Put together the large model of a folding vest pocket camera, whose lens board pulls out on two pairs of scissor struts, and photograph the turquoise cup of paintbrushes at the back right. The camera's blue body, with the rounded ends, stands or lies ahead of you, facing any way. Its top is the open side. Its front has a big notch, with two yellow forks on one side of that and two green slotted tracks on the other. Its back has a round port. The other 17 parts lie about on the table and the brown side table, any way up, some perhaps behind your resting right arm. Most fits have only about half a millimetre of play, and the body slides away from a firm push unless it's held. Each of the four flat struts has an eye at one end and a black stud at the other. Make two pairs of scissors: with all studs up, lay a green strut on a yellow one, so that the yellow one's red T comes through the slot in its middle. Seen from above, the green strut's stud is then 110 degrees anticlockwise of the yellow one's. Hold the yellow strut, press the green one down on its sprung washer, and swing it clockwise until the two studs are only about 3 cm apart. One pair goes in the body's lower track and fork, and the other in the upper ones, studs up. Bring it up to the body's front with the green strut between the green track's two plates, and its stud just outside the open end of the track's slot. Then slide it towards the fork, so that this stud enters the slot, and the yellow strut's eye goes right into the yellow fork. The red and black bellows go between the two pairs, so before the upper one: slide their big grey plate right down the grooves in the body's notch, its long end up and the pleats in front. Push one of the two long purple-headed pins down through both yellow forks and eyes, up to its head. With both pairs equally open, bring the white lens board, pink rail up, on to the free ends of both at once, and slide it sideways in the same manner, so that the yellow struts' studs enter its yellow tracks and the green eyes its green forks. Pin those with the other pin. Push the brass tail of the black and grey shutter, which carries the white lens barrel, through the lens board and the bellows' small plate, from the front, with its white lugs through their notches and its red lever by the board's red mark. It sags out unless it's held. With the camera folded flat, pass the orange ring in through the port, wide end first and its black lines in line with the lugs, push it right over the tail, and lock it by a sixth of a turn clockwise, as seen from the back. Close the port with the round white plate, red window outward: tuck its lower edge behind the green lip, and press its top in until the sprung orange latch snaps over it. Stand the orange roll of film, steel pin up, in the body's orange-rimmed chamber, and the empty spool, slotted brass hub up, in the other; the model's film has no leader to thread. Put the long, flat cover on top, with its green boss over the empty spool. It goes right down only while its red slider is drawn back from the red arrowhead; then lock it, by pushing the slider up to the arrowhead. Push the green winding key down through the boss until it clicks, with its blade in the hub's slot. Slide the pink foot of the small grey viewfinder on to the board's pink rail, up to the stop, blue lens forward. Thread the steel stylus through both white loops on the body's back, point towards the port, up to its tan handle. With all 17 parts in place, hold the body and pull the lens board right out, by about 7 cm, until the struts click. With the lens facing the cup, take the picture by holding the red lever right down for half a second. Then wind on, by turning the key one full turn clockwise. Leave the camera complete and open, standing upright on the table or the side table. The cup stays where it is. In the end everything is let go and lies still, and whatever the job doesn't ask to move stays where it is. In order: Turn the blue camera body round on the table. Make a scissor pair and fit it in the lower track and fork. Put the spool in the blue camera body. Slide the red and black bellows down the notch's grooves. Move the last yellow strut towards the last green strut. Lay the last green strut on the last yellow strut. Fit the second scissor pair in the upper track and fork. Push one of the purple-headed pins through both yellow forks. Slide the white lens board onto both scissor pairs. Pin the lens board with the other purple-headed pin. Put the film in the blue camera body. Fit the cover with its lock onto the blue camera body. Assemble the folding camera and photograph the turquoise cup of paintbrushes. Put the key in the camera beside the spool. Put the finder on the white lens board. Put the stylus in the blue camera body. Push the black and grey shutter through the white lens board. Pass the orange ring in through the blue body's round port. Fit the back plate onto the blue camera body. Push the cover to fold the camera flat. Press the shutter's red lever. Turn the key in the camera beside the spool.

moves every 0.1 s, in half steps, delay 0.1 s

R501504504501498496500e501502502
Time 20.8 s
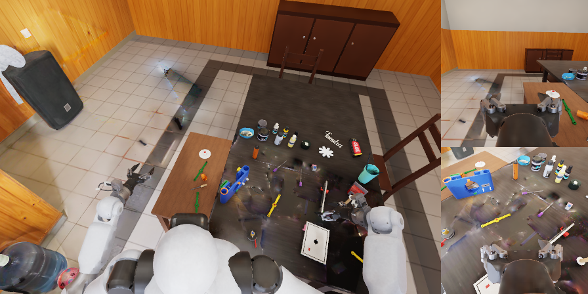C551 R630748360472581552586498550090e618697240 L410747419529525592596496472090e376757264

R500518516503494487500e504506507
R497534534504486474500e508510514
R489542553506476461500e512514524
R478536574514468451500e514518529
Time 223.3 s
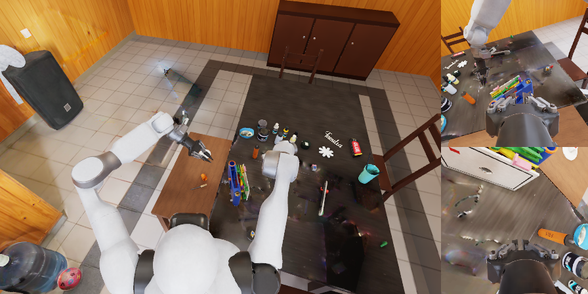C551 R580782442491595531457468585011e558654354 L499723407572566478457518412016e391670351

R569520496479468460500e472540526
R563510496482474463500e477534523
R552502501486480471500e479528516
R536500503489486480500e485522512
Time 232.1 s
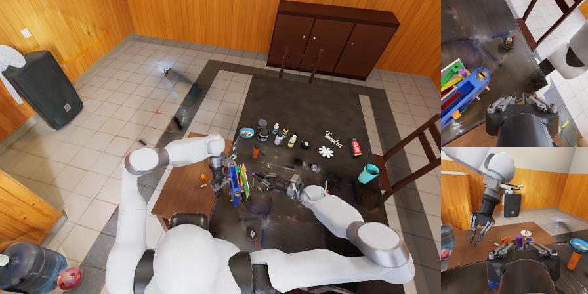C551 R548733397426531559560492580013e615651284 L508761375508588453438468429016e432663362

R484490494499504511490e506510490
R498498499
hold
hold
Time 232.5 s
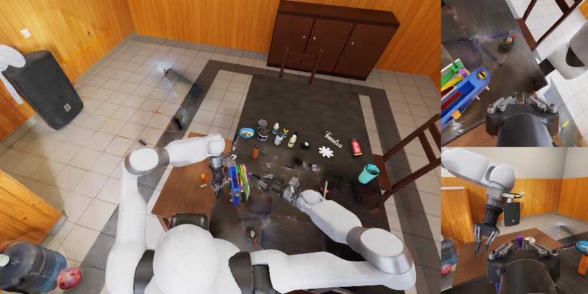C551 R544730395425526561562498578013e617654282 L508761375508588453438468429016e432663362

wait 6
R498506501
R498510501501500502490
R496510499
R498504501
Re508516492
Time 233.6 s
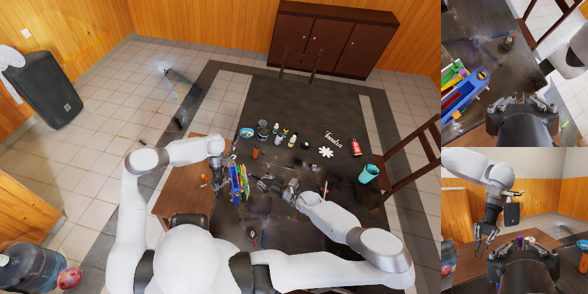C551 R544732395425525561563499578013e617655282 L508761375508588453438468429016e432663362

Re510518489
R502500501
hold
R501510502
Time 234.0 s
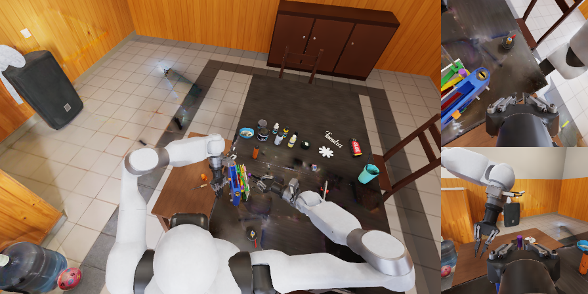C551 R544732395425525561563499578013e618657281 L508761375508588453438468429016e432663362

R500518500
R500520500
R500518500
R498516501
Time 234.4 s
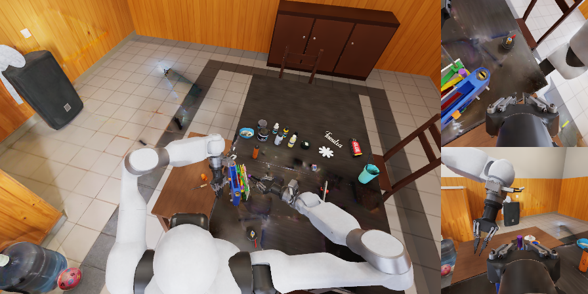C551 R544735395425525561563498578013e619659282 L508761375508588453438468429016e432663362

R498518501e513528494
R498518501e515532494
R500518500
R500520500
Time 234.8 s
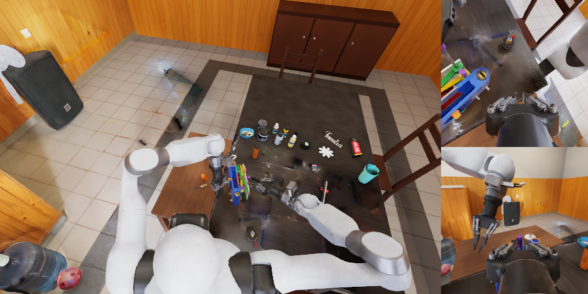C551 R544739395425525561563498578013e621663282 L508761375508588453438468429016e432663362

R500518500
R500516500
R500518500
R500520500
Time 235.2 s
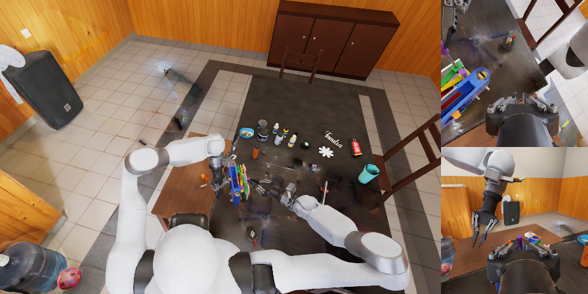C551 R544742395425525561563498578013e623666283 L508761375508588453438468429016e432663362

R498520501
R498518501
R498518501
R500518500
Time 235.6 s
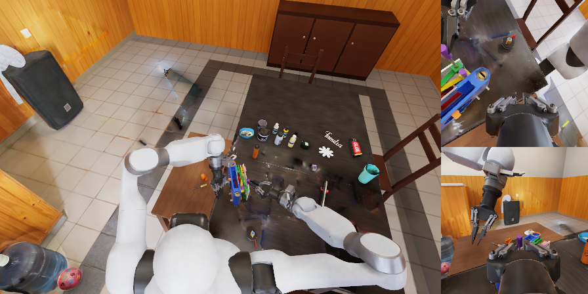C551 R544746395425525561563498578013e624670283 L508761375508588453438468429016e432663362

R501520502
R499520502e511534493
R499518502
R500514500
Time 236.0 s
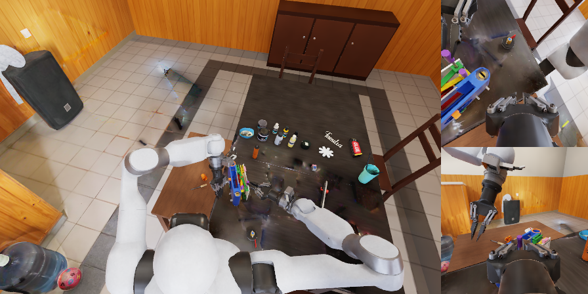C551 R544750395425525561563499578013e625675283 L508761375508588453438468429016e432663362

R500516500
R501516502
R501516502
R501514502
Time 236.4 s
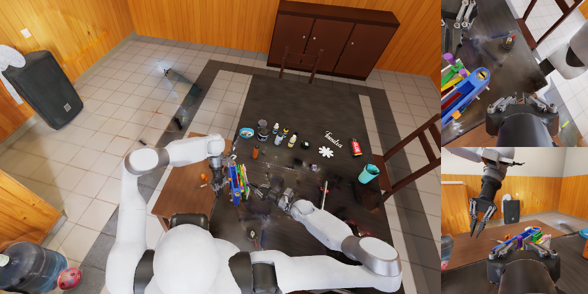C551 R544753395425525561563498578013e626679283 L508761375508588453438468429016e432663362

R498512501
R498510501
R500510500
R501510502
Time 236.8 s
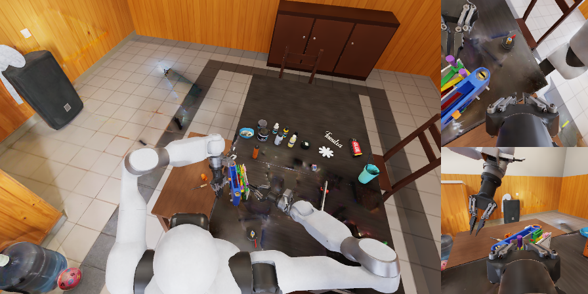C551 R544755395425525561563498578013e627681283 L508761375508588453438468429016e432663362

R499510502
R498510501
R500510500
R501510502
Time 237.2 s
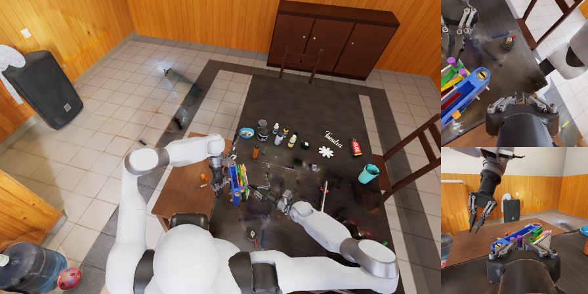C551 R544757395425525561563499578013e627684282 L508761375508588453438468429016e432663362

R499510502
R498510501
R500508500
R500510500
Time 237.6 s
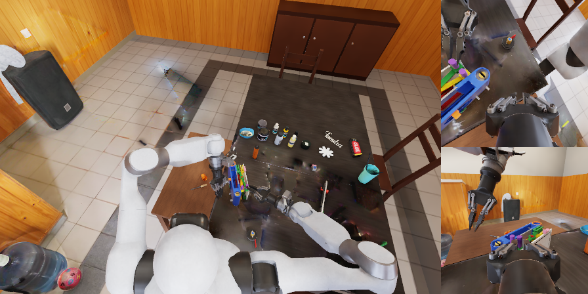C551 R544759395425525561563499578013e628686282 L508761375508588453438468429016e432663362

R500508500
R498504501
hold
hold
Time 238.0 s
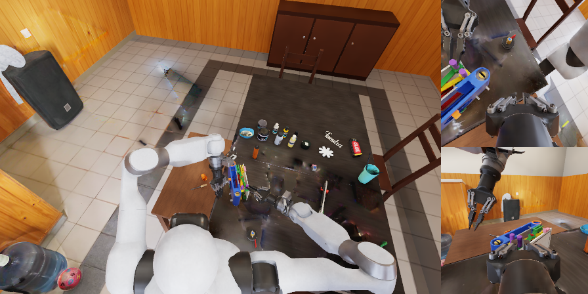C551 R544760395425525561563499578013e628687282 L508761375508588453438468429016e432663362

hold
R500500500500500500514
R504498499500500500514
R504498499500500500512
hold
R505496497
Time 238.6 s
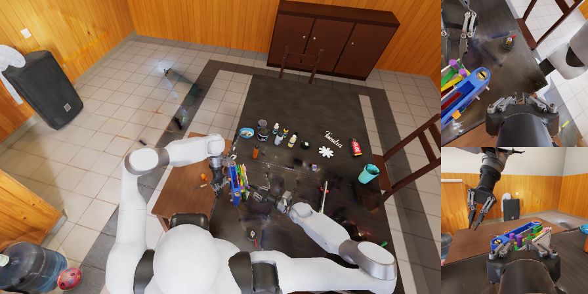C551 R545760395425525561563499578025e628686282 L508761375508588453438468429016e432663362

R510496491
R512498491
R508498492
R508496492
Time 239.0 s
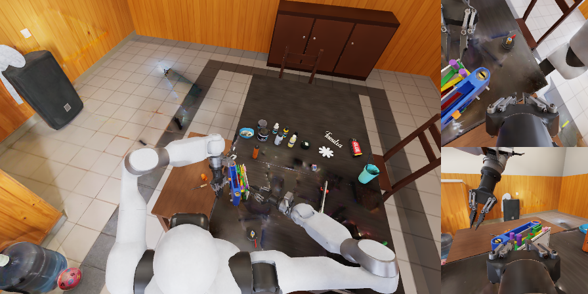C551 R546759394425525561563499578025e627683283 L508761375508588453438468429016e432663362

R508496492
R506498492
R504496493
R505496495
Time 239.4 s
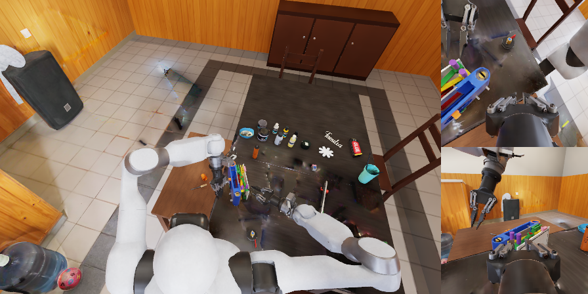C551 R548759392425525561563498578025e626679283 L508761375508588453438468429016e432663362

R504496493e500498492
R504498493e499500490
R504498493
R504496493
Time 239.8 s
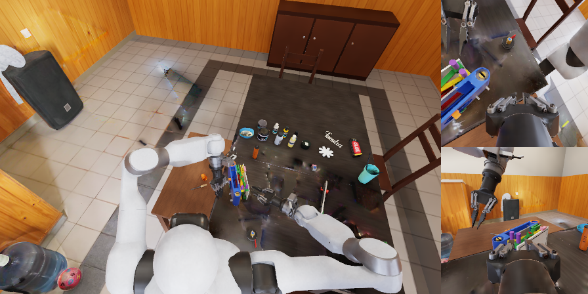C551 R550758391425525561563498578025e626678282 L508761375508588453438468429016e432663362

R505496495
R505496495
R505496495
R503498497e502502491
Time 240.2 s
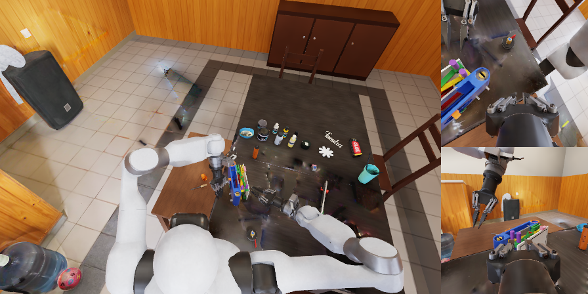C551 R551758390425525561563499578025e626676282 L508761375508588453438468429016e432663362

Re502508491
hold
hold
hold
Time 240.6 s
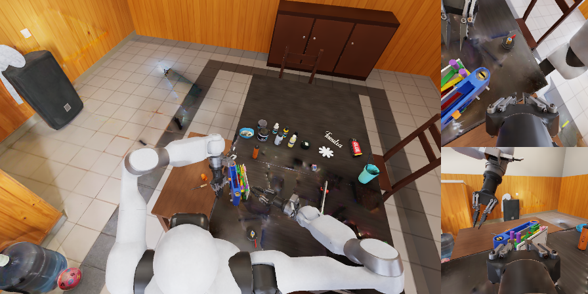C551 R551757390425525561563498578025e626676282 L508761375508588453438468429016e432663362

R512502507497504497500e499494502
R548508533494512491500e494476510
R596510568489524482500e486456524
R640512598483534475500e479438539
R657498618482540472500e469428556
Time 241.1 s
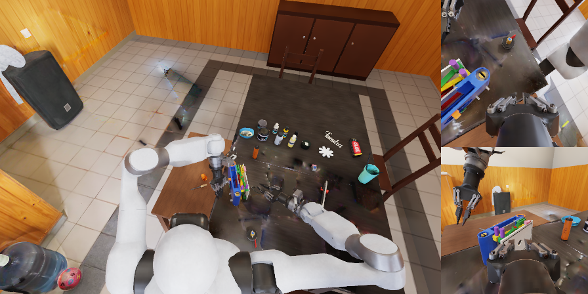C551 R564760399435535568572498570025e623670285 L508761375508588453438468429016e432663362

R653484633484542469500e458426577
R625470645484540471500e449430596
R580466653484534477500e439444613
R526470654485528483500e434462625
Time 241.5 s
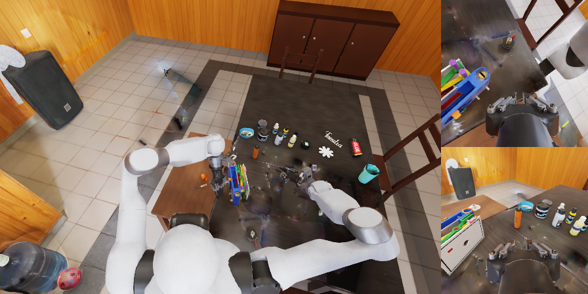C551 R593757426466555576588491546025e615656301 L508761375508588453438468429016e432663362

R473484648485522490500e428482627
R425502631483516498500e427500623
R396518608485510504500e432514611
R391530581485506506500e441522590
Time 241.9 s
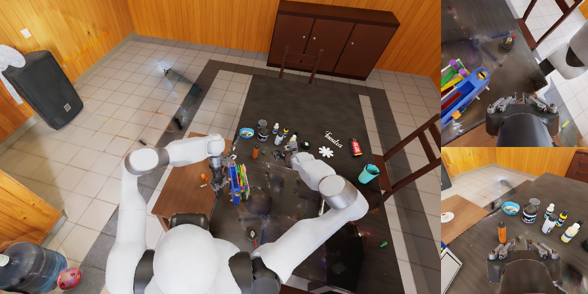C551 R585755454480565573594492533025e601653325 L508761375508588453438468429016e432663362

R404532552487504507500e454522568
R438518531493502506500e471516539
R478508512e490506515
R501500504
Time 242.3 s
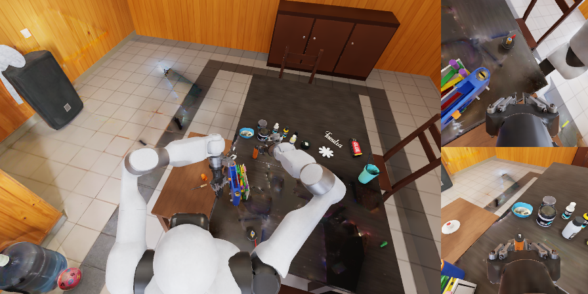C551 R569760464479570569595498531025e592656338 L508761375508588453438468429016e432663362

hold
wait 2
R502502506499500498495
R498506509499500498495
R496510509
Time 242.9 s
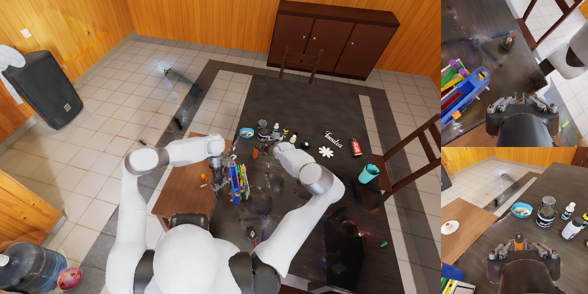C551 R569760464479570569595498531023e592656339 L508761375508588453438468429016e432663362

R496510507
R496506507
R496506507
R496506509
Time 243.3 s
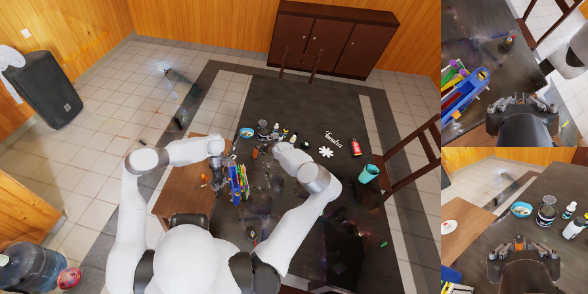C551 R569762466480570568595498531021e591658340 L508761375508588453438468429016e432663362

R496506507
R494504508
R494504508
R494504508
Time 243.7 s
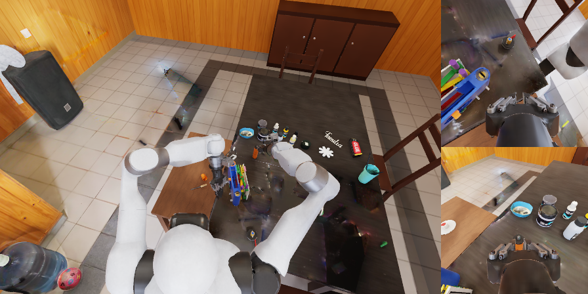C551 R569764467480570568595498531021e590659342 L508761375508588453438468429016e432663362

R494506508
R494506508
R494506508
R496504507
